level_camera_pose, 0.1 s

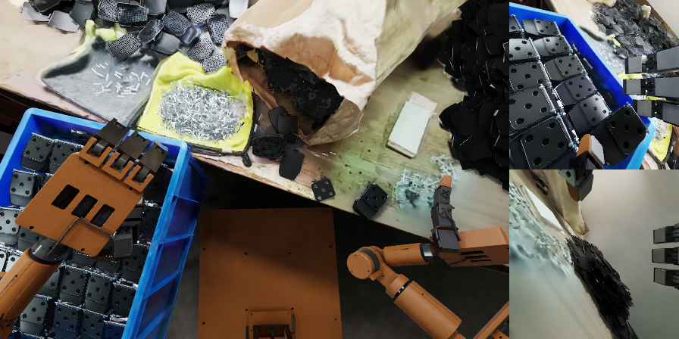R 499 533 58, 0 38 93, -100 -1 0, 114, tips -129 -30 147, -227 -163 110, -205 -195 107, -177 -221 95. L -256 516 58, -36 92 13, -18 -20 96, 66, tips -131 52 135, -170 139 122, -133 156 128, -106 180 117. Camera 636, 1 98 17, 100 -1 0
R625633265500538593400499500114t500500500i500500500m500500500r500500500 L436629264464592513482480596066t500500500i500500500m500500500r500500500

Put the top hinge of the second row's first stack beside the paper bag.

Ri501500501m501500501 L435622265471593521490475596065i499500500
